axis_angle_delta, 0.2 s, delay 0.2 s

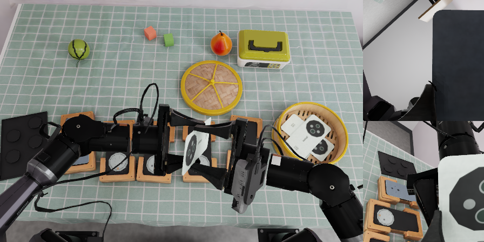R 177 -42 362, 31 93 -22, 76 -10 64, 73. L 201 -37 335, 2 -98 -18, 76 -10 64, 73. Camera 9 -4 872, 40 -1 -91, -1 -100 1

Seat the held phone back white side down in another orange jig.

right position: 0.0 0.0 -0.1; gripper: 9.0
left position: 0.1 0.0 0.0; rotation: 0.10 0.26 0.96 0.7; gripper: 6.2
